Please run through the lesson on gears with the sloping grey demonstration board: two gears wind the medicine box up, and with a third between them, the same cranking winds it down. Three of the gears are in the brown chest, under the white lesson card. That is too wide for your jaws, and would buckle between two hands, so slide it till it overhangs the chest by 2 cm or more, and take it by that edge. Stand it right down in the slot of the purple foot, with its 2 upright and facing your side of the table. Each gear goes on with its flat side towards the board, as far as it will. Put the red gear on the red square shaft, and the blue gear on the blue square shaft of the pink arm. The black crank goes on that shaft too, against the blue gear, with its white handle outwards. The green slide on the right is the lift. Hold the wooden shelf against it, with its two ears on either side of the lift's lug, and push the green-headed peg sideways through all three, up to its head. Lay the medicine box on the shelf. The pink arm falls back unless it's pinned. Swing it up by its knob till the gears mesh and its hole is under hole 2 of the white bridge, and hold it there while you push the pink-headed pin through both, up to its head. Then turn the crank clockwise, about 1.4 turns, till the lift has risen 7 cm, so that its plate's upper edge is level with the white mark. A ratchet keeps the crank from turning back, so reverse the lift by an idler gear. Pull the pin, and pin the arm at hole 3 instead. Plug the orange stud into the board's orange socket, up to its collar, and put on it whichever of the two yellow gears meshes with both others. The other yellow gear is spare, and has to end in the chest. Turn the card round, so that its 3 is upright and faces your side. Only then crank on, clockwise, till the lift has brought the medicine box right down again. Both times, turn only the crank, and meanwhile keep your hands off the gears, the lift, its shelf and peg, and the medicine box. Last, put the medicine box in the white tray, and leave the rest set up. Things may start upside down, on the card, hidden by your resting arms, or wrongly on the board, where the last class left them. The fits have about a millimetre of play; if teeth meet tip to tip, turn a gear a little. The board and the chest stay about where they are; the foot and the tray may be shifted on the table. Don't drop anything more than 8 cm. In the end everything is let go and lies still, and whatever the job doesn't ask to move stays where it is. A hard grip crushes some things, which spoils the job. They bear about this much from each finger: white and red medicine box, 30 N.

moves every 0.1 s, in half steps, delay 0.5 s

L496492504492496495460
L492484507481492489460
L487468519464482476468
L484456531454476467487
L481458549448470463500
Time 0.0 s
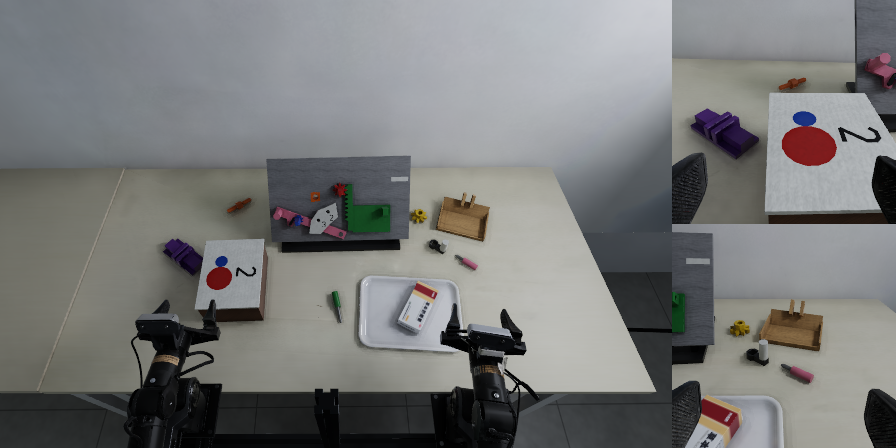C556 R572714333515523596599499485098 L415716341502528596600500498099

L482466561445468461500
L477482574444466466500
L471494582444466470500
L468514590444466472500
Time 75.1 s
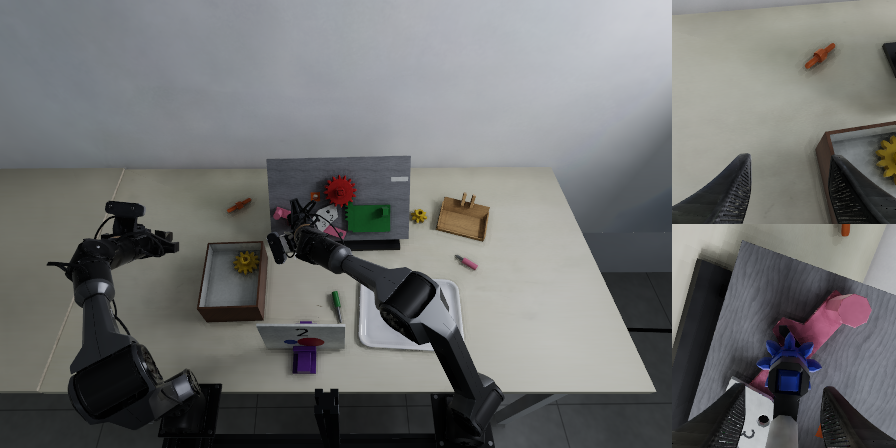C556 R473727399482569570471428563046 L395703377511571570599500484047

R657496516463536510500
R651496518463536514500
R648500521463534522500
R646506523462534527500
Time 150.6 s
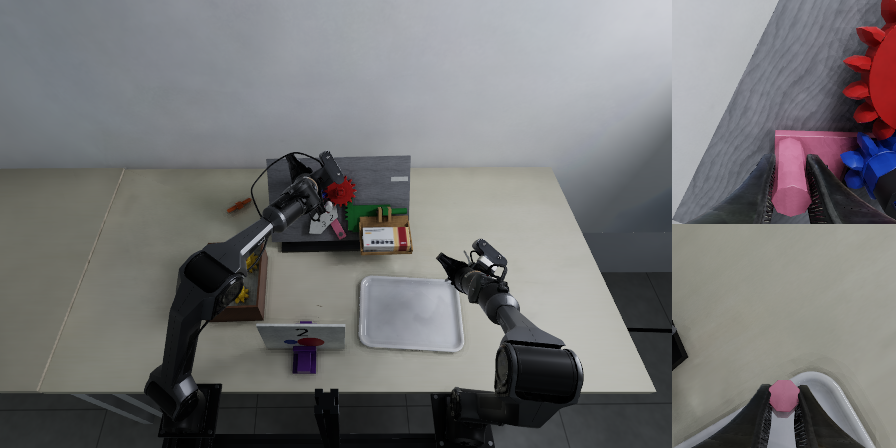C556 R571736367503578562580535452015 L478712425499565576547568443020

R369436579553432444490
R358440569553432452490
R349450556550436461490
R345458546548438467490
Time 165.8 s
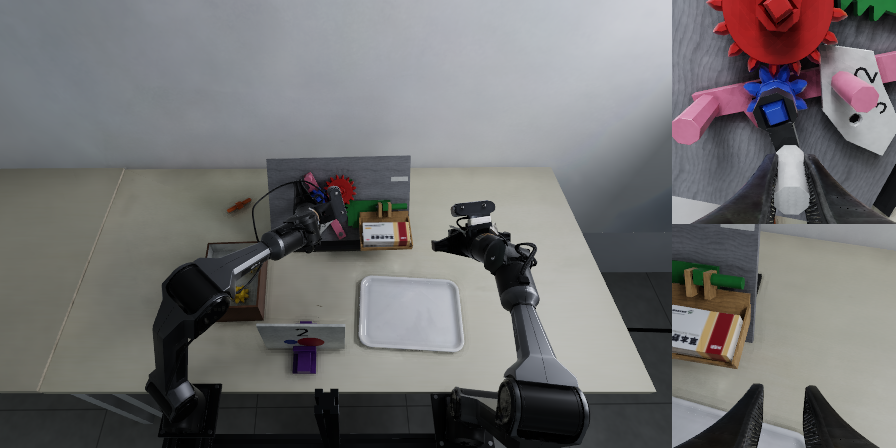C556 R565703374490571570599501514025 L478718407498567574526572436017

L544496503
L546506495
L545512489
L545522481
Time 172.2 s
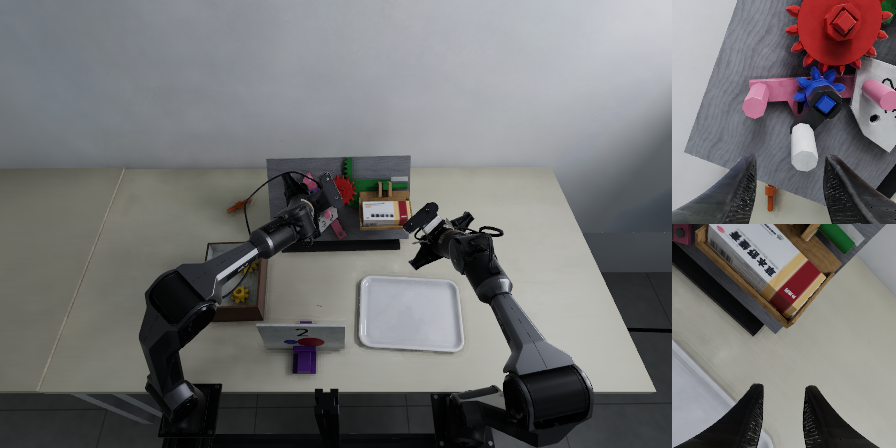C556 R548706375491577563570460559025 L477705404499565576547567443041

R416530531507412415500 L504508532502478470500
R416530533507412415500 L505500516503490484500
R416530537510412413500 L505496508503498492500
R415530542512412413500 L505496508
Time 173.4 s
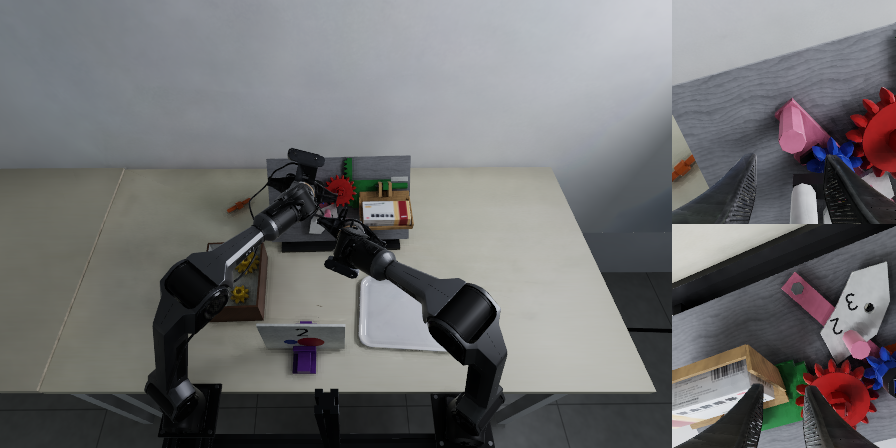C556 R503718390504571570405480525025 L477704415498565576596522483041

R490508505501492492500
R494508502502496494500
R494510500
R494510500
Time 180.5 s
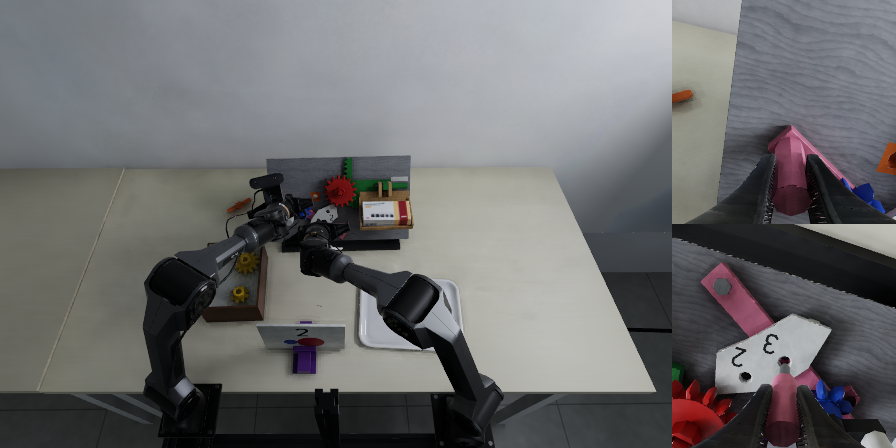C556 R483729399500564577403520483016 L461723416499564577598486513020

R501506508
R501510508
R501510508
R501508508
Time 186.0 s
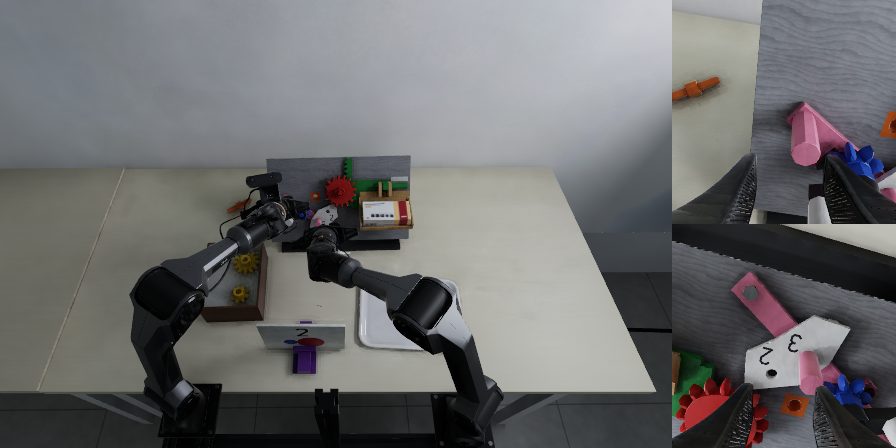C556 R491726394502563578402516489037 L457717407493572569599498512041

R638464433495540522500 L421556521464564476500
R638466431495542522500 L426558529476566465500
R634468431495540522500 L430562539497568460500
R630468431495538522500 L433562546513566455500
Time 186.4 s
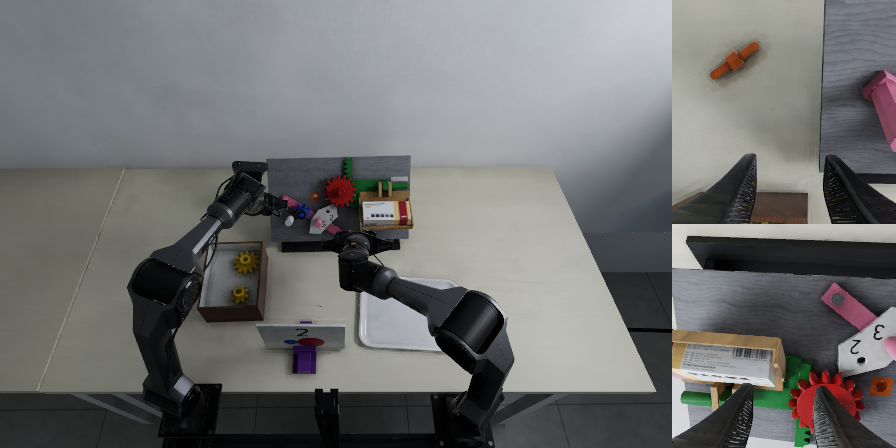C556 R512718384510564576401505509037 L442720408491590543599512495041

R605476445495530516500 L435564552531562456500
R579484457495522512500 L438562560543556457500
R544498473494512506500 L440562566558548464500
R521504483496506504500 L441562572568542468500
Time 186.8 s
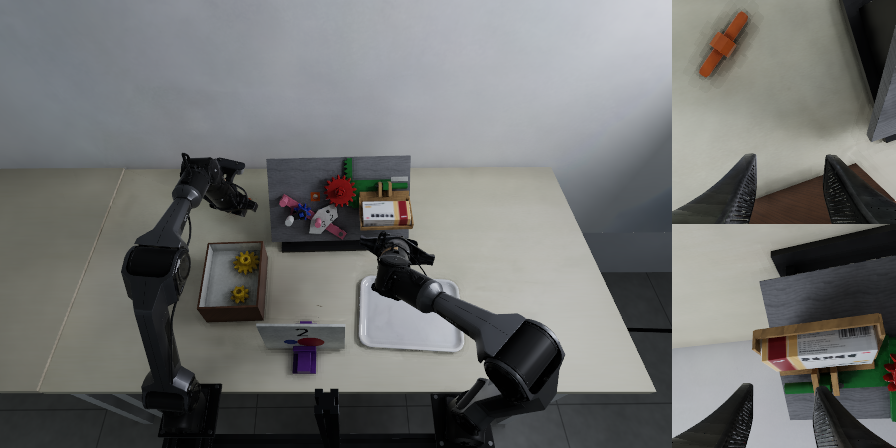C556 R534710374519566573405492531037 L428729412515596523592495462041

R507508490 L452550563563528478500
R504508494 L463538552553518485500
R504508494 L480516533532508492500
R504508494 L493502520518504497500
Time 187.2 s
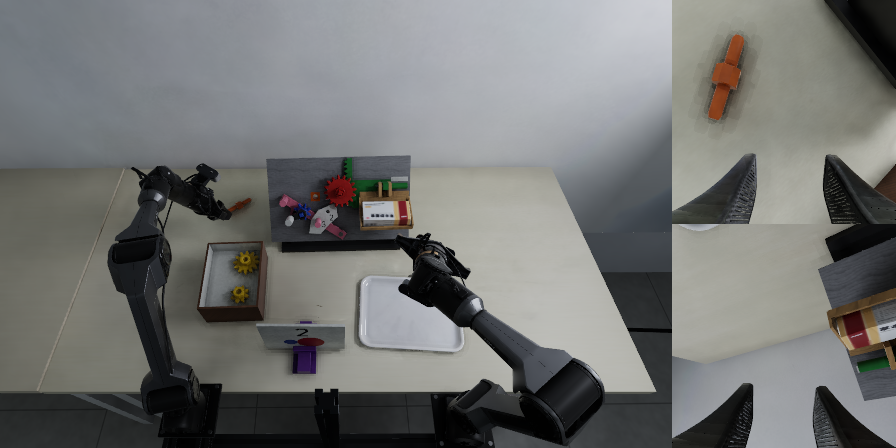C556 R551704366525568569413484547037 L416742420550583527568482429041

R502506496 L499496510508500497500
R500504498 L500496506
L500498506
L500498504
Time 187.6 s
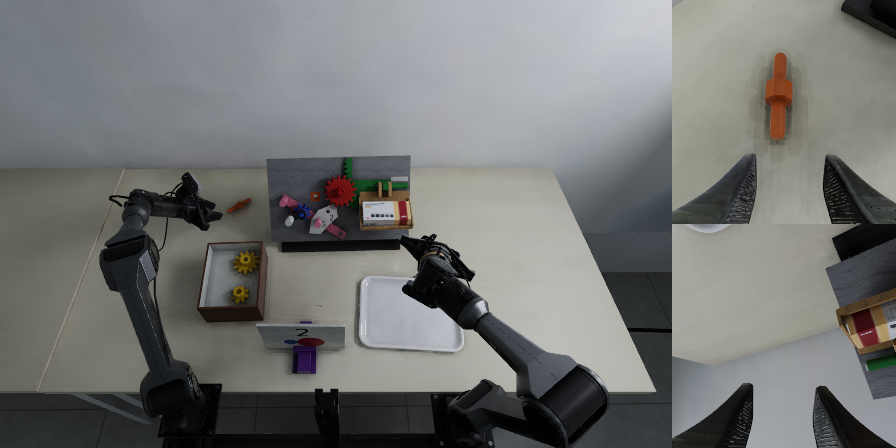C556 R552704365525569568414484548037 L409750427562568540558496418041

hold
hold
hold
hold
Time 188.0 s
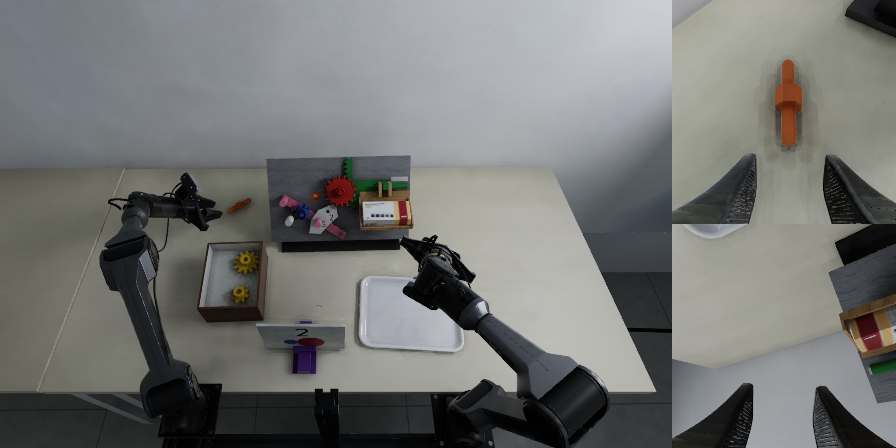C556 R552705365525569567414484548037 L408750429563565543556500417041

L508508505500500500493
L519514509500500500493
L531526518
L544534525
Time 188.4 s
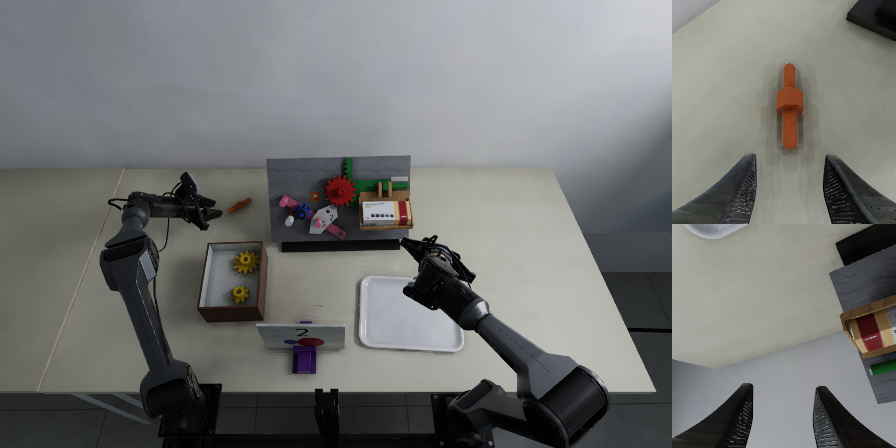C556 R552705365525570567414484548037 L409750429563564543557500418041

L546534527
L540532525
L525520520
L515512515
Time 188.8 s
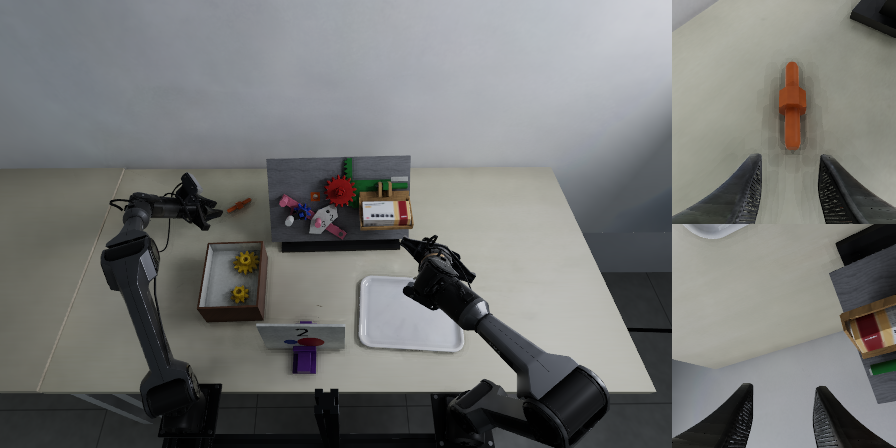C556 R552705365525570567414484548037 L409751430563564544557500418035

L508504507
L504500504
L504498502
L504498502
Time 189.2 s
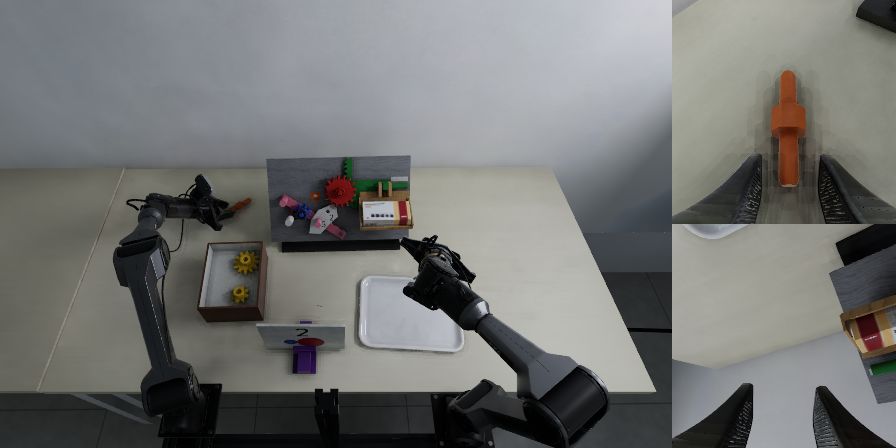C556 R552705365525570567414484548037 L416757434563565543556500417035

L504498502
hold
hold
hold
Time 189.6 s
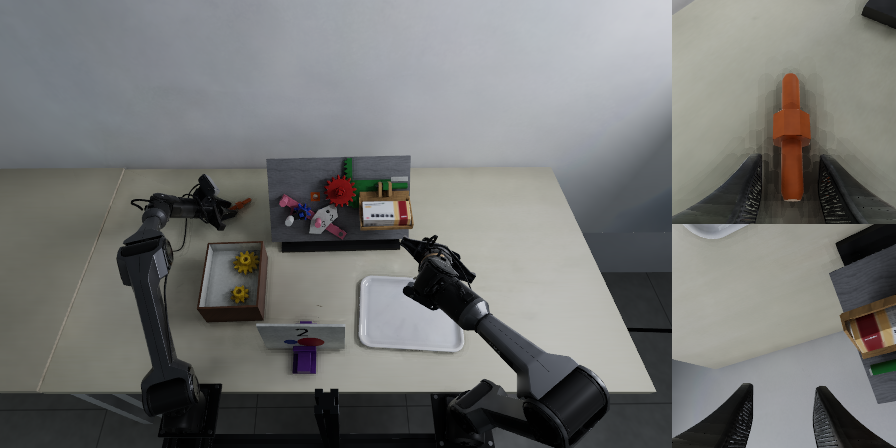C556 R552705365525570567414484548037 L417759435563564544556501417035

hold
hold
L498500500500498500466
L498500500500498500466
L500500498500498500481
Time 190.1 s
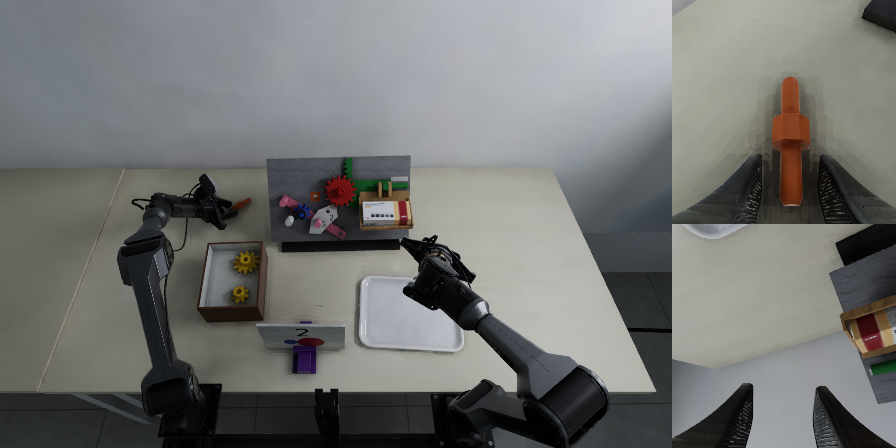C556 R552705365525570567414484548037 L418759435563564544557500418035

L500500498500500500490
L500500496500500500490
L500500496500500500490
L502488496
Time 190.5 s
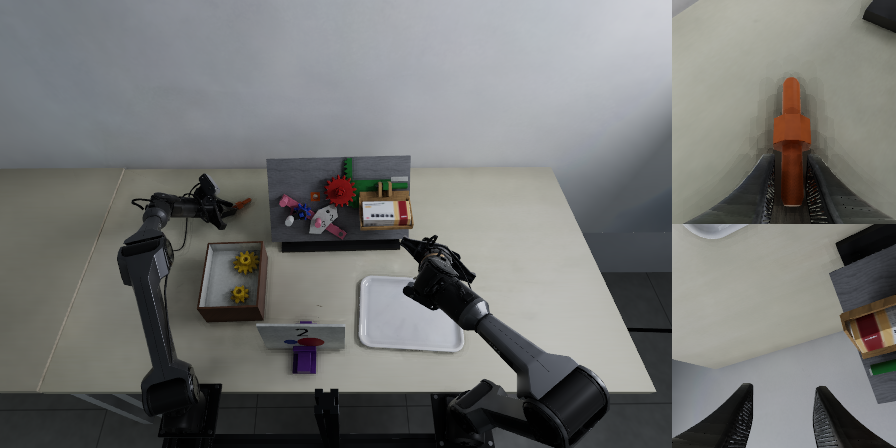C556 R552705365525570567414484548037 L417758435563564544557500418016

L502478496
L505448488498500498490
L511420479496498498490
L525400452490490497490
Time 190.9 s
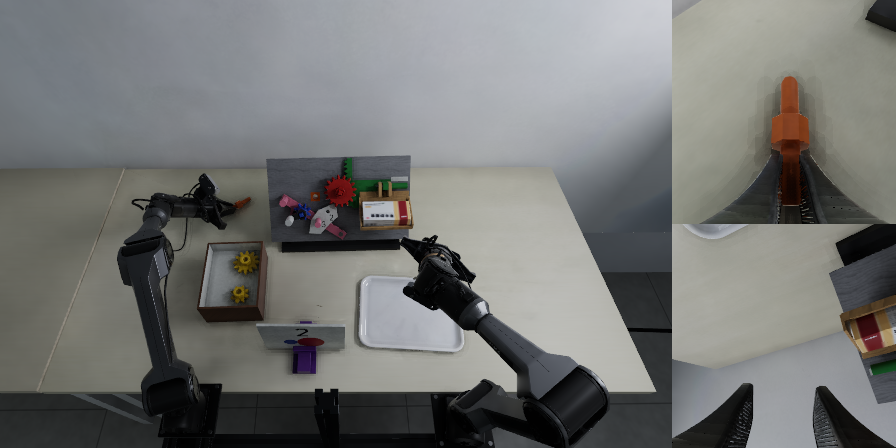C556 R552705365525570567414484548037 L417759435562564544558500418012

L539392427484484493490
L556394408477476491490
L562396404473470490490
L568398403469464488490
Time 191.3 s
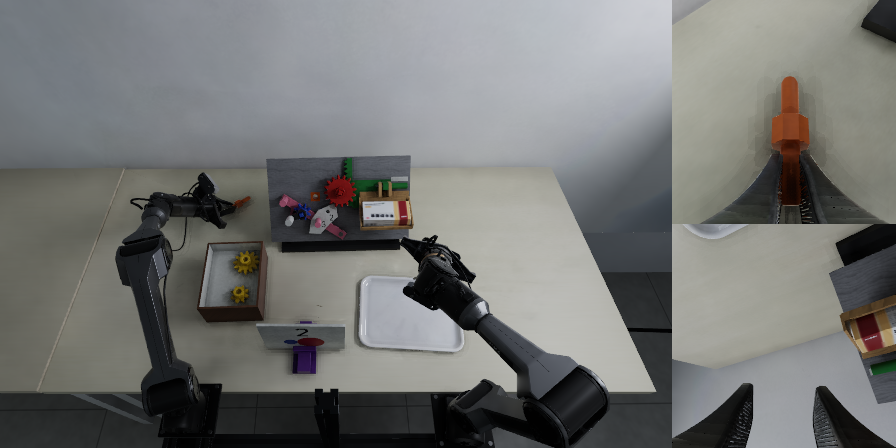C556 R552705365525570567414484548037 L418755435562564545559499419012

L572398405467462488490
L576402411465458486490
L581408413463456486490
L583418424461452484490
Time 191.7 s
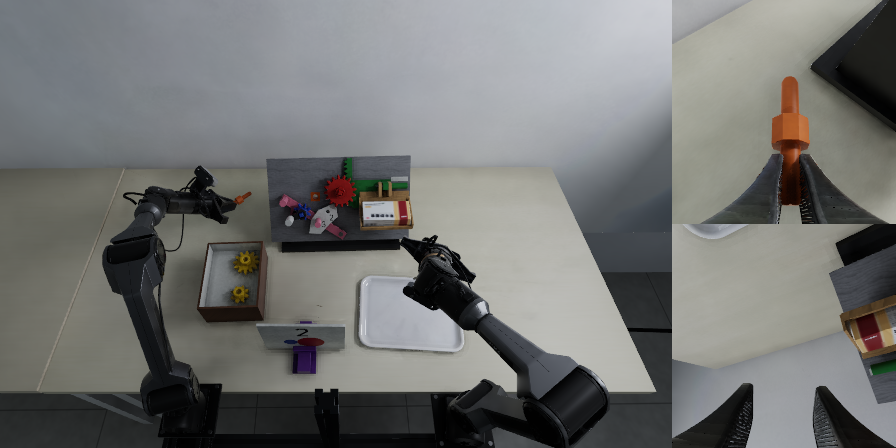C556 R552705365525570567414484548037 L424737423561566545567489426012

L584428434459450485490
L585442450457448485490
L586452464457448485490
L593466486457444483490
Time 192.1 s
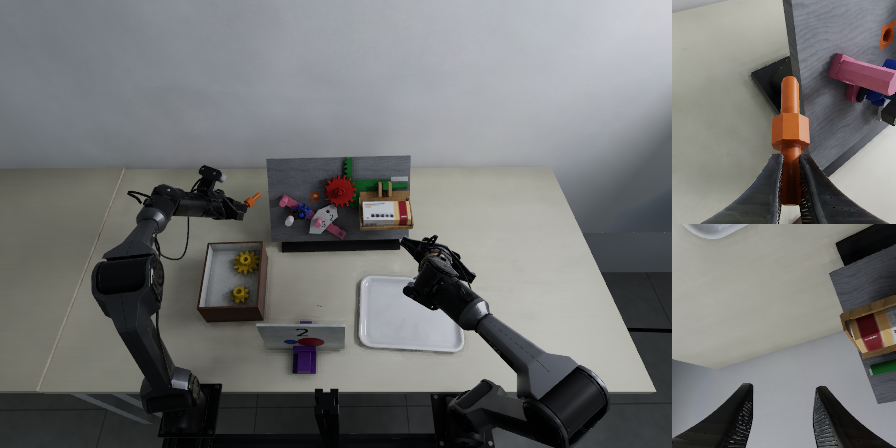C556 R552705365525570567414484548037 L438720407557570544579471446012

L600478500455442483490
L608506523451440481490
L609532543447438481490
L588552560453448485490
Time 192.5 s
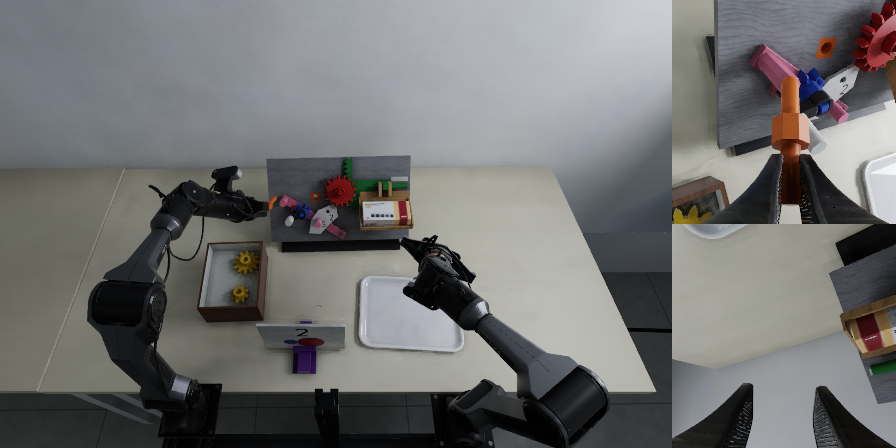C556 R552705365525570567414484548037 L453709397552576540586454477012

L569560570463460488490
L536548558480476495490
L511534547492488499490
L498516528
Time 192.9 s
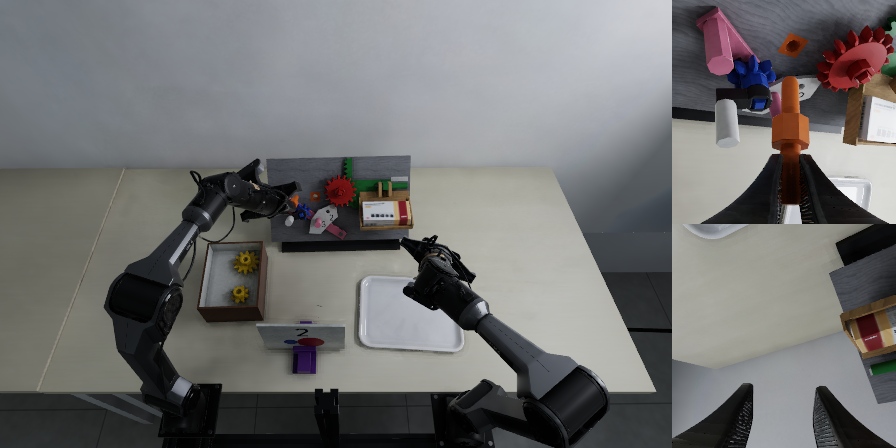C556 R552705365525570567414484548037 L471706397548580536581444518012

L495504516
L493498510
L493496510
L493496510
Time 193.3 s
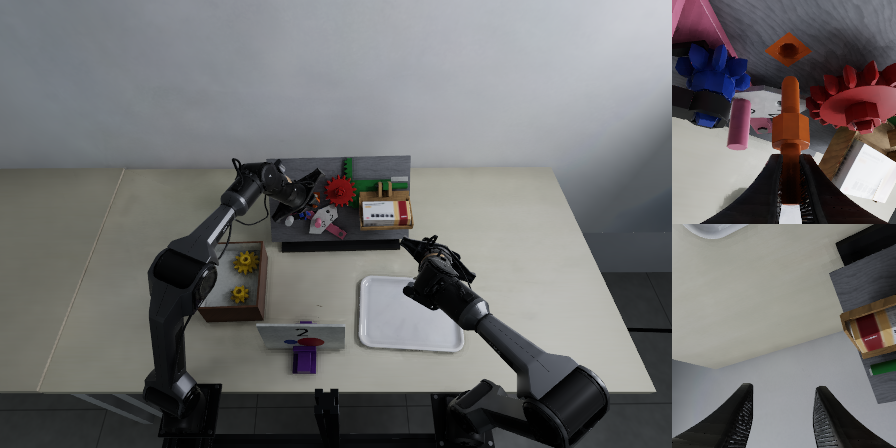C556 R552705365525570567414484548037 L483716406546584530570445546012

L493496510
L494498506
L496500504
L496502500
hold
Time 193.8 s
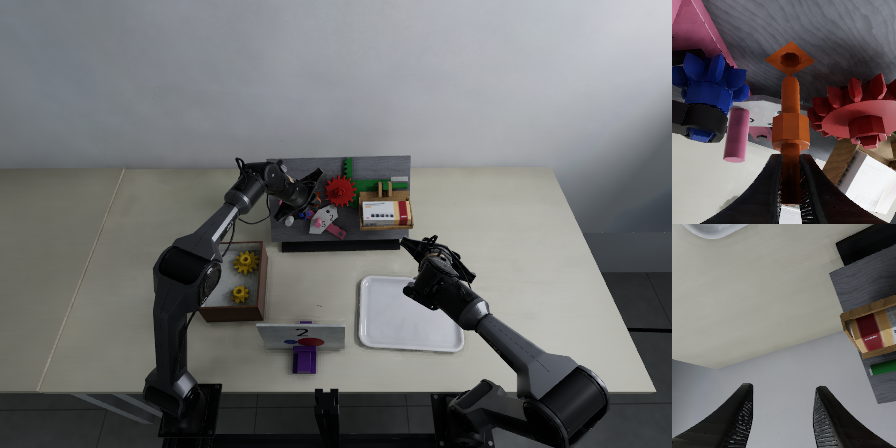C556 R552705365525570567414484548037 L483718408546584530569445547012

hold
hold
hold
L500504500
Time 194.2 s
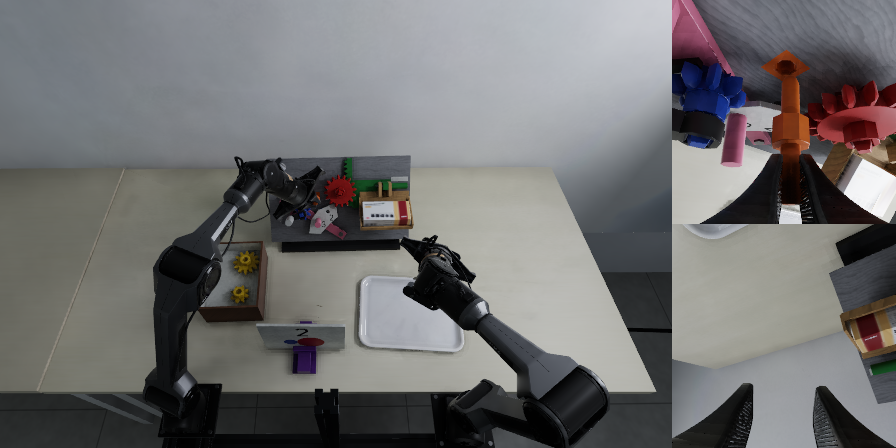C556 R552705365525570567414484548037 L483717409546584530569445547012

L498506500496502500490
L496508502
L496510504496504498490
L501506508
L505504510
L507502508
L508500505
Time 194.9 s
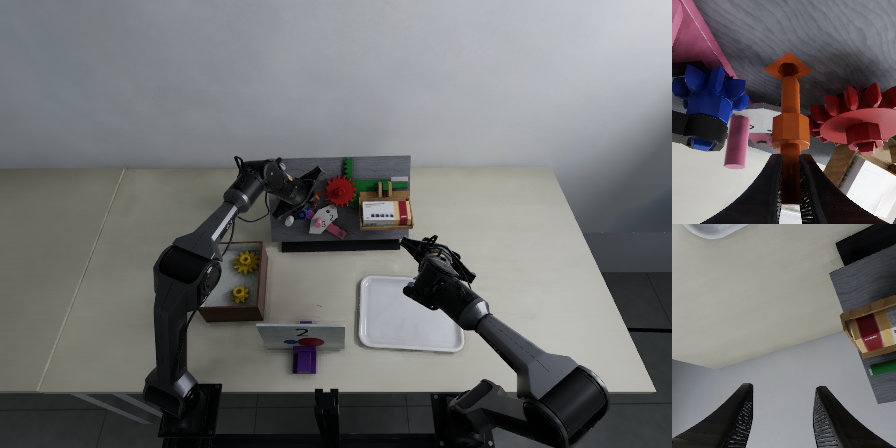C556 R552705365525570567414484548037 L482718409545584530570446546012

L506500504
L506500504
L506500504
L506500504
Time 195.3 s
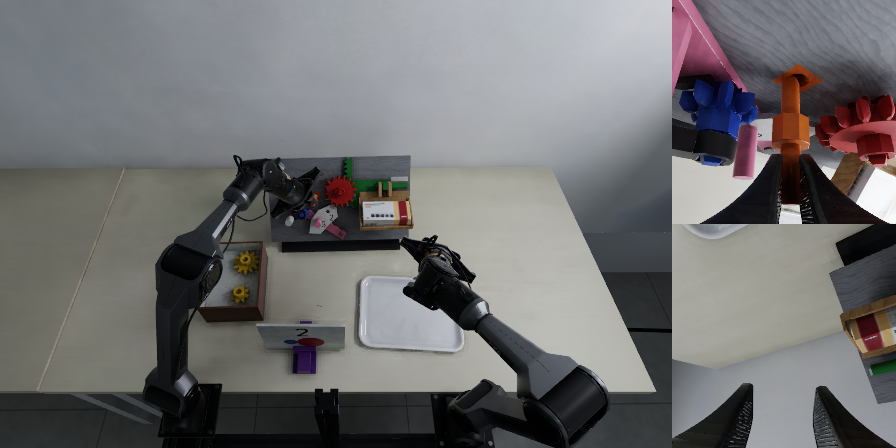C556 R552705365525570567414484548037 L481719410545585528571447546012

L504500504
L502500502
L502500502
hold
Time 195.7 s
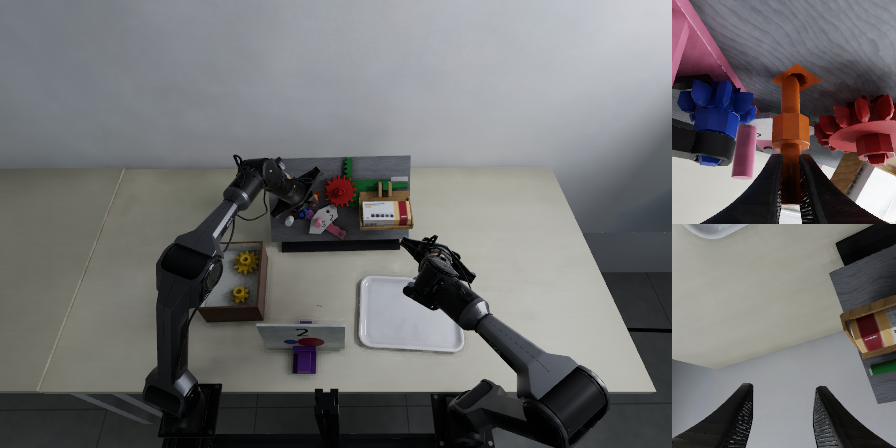C556 R552705365525570567414484548037 L481719410545585528572447546012

hold
hold
hold
hold
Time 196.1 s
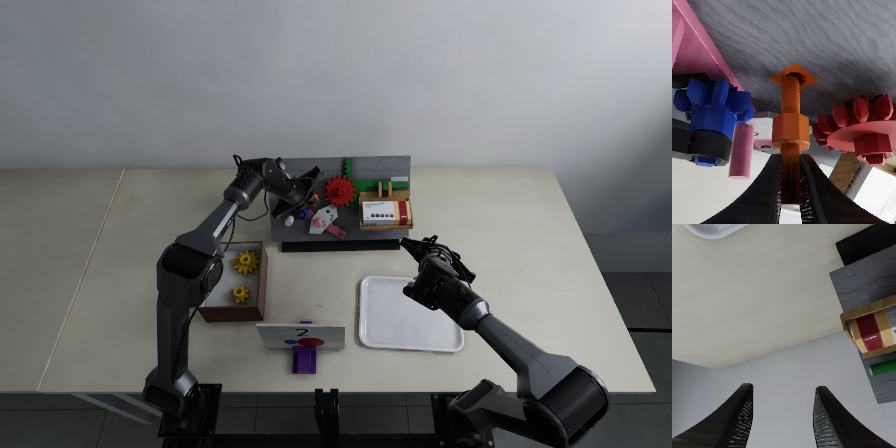C556 R552705365525570567414484548037 L482719410546584527571446546012

hold
L500500500
L502502502500500502490
L503506510
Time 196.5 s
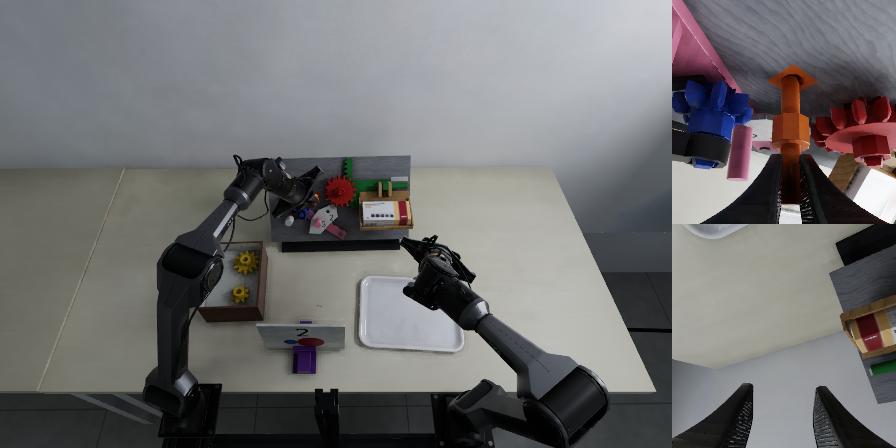C556 R552705365525570567414484548037 L482720411546584528571446546012

L503510516
L499516522
L500520524
L499518522
L499518520
L501512514
L501508508
L500504504
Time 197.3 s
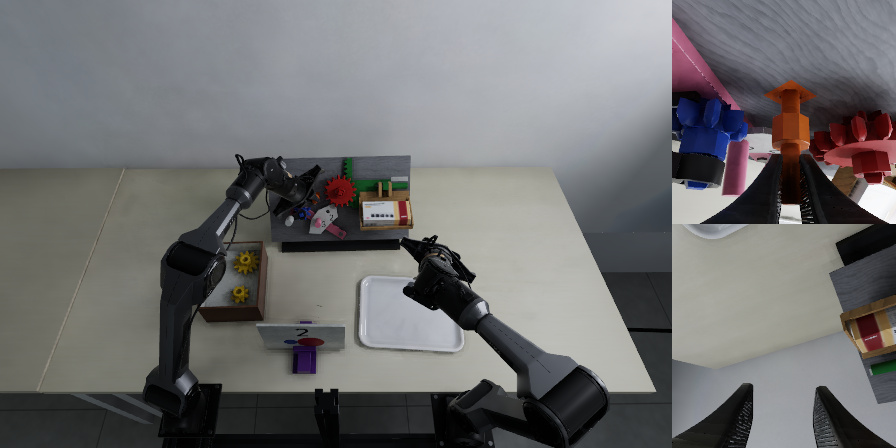C556 R552705365525570567414484548037 L482722414546584528570446546012

L500504504
L500504504
L500504504
L500504504
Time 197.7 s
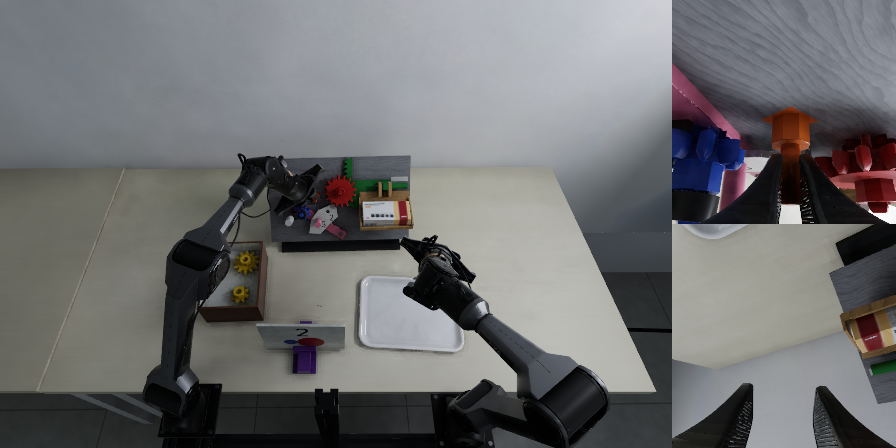C556 R552705365525570567414484548037 L482724417546584528570446547012

L500504504
L500504504
L500504504
L500504504
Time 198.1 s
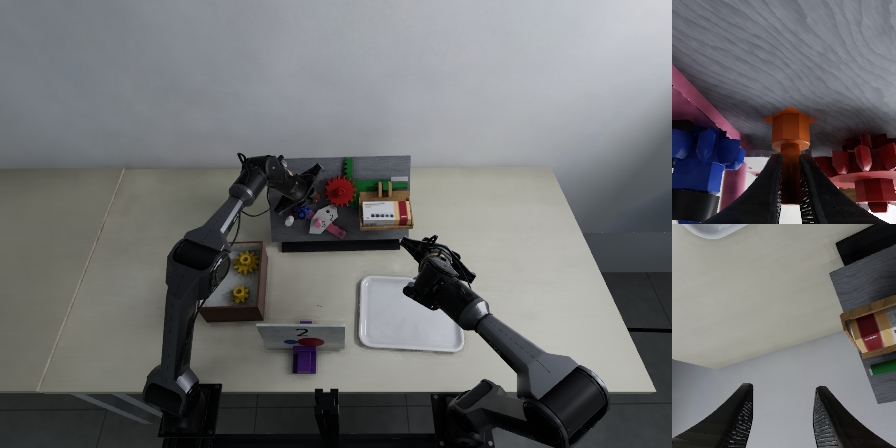C556 R552705365525570567414484548037 L482724417546584528570446547012

L500504504
L500502504
L500502504
L498504504
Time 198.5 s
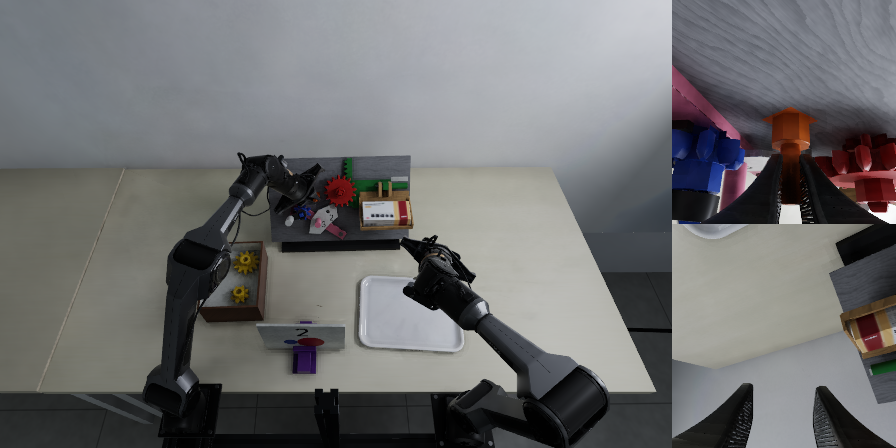C556 R552705365525570567414484548037 L482724417546585527571447546012

L498504504500498500515
L500502504500498500515
L500502502500498500512
L498492496
L498486494
L498488494
L500488494
L493480490
L489474487
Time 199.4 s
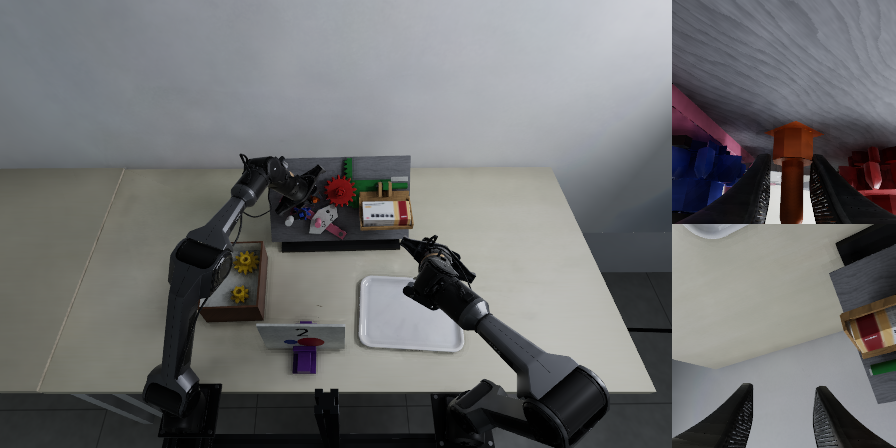C556 R552705365525570567414484548037 L482726418546585528570447547025

L470460476498504504500
L452450465499506508500
L419464449497516522500
L396482437500526536500
L381512422501534548500
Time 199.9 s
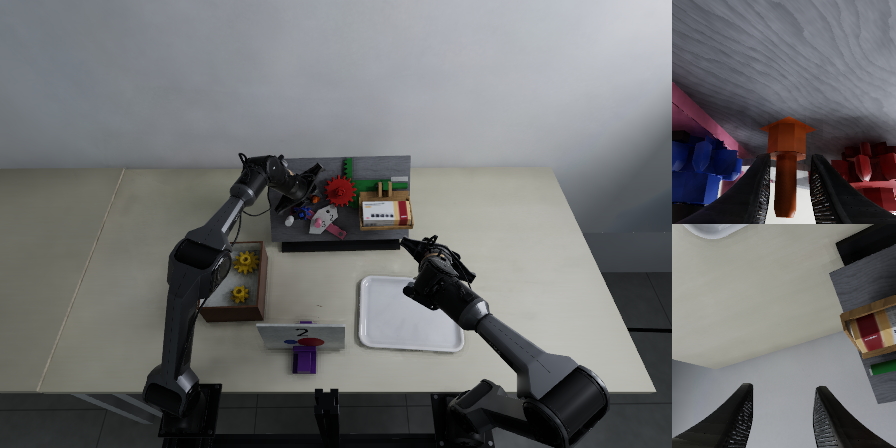C556 R552705365525570567414484548037 L482724418546584529570446546025

L374534412499540554500
L376552406499540554500
L377560402499540554500
L387566401501538548500
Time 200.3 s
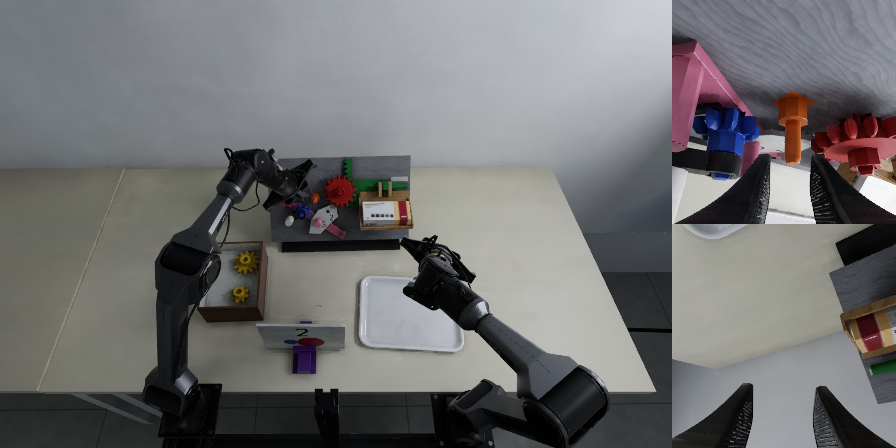C556 R552705365525570567414484548037 L474715412543586528575449542025

L396568405505536546500
L417558425504528536500
L438548444504522526500
L468528472503512514500
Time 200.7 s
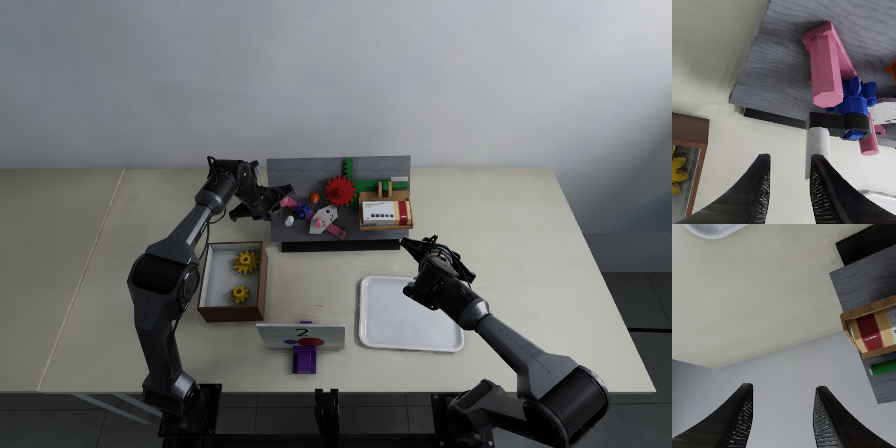C556 R552705365525570567414484548037 L455719398522595521593473524025

L485514489502508506500
L496506498
L498504500
L498506498
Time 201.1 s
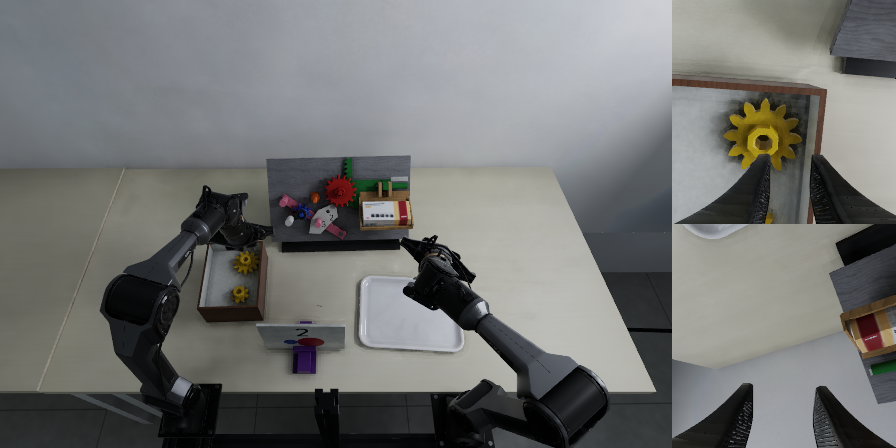C556 R552705365525570567414484548037 L439729382503598519600496506025

L498506498
L498506498
hold
hold
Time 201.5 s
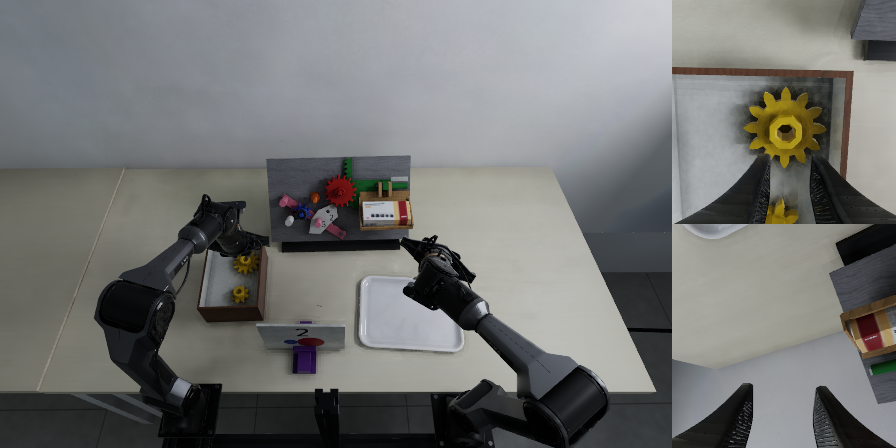C556 R552705365525570567414484548037 L436730379500598520600499502025

hold
hold
L498512504500498500522
L496522506500498500522
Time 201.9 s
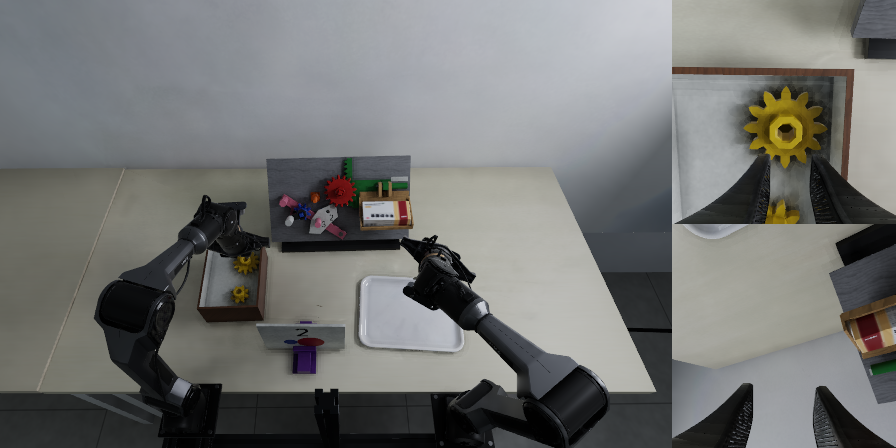C556 R552705365525570567414484548037 L436731379500598520600500501025

L497544510500498500512
L497562512
L499566512
L499560512
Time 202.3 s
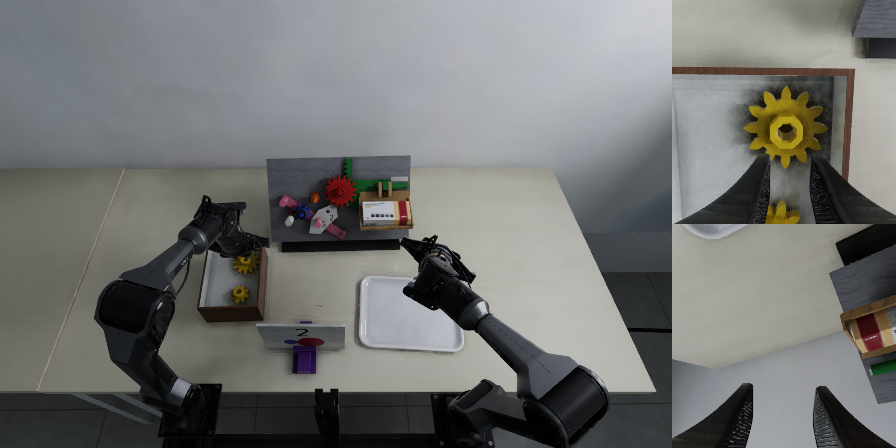C556 R552705365525570567414484548037 L436731379500598520600500501031

L501542508
L500530506
L500518502
L500514500
